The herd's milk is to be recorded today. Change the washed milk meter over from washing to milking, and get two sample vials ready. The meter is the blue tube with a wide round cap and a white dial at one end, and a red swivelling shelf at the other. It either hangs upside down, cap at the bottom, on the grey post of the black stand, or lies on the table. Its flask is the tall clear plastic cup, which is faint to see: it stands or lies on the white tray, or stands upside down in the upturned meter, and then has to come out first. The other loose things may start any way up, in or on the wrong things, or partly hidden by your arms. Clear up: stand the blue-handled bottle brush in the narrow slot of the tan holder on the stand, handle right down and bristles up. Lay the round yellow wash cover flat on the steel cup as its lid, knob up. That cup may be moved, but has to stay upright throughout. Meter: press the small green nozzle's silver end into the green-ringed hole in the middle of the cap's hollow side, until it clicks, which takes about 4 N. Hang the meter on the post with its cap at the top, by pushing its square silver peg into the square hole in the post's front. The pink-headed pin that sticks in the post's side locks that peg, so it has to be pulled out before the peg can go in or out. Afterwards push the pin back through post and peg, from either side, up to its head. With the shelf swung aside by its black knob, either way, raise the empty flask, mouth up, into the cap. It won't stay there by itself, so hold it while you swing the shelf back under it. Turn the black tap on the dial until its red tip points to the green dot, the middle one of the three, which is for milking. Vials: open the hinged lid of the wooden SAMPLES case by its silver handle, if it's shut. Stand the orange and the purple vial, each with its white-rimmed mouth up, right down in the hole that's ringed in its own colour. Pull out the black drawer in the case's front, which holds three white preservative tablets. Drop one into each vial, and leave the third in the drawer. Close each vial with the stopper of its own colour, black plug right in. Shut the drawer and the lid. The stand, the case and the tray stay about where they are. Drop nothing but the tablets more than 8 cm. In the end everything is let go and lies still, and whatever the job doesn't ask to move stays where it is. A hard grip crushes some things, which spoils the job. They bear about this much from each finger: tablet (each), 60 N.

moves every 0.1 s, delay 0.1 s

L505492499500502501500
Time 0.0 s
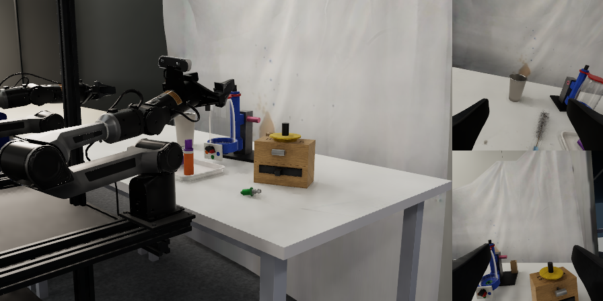C512 R493514524559471575580512441100 L403531633574504567566480428100

L509483498500504501500
L520467498501508502487
L530455496502511502487
L540449497503513501485
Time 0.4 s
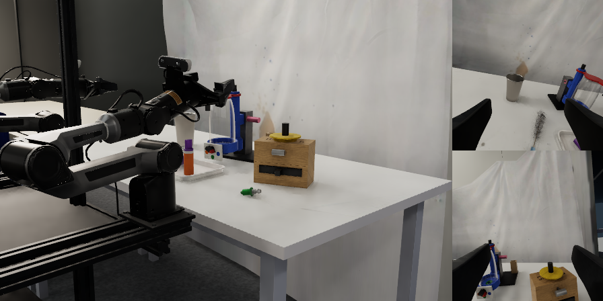C512 R493514524559471575580512441100 L406526632577507563563481425091

L546448497504514501491
L551453497504514501487
L555457497504514501490
L552466496504512501486
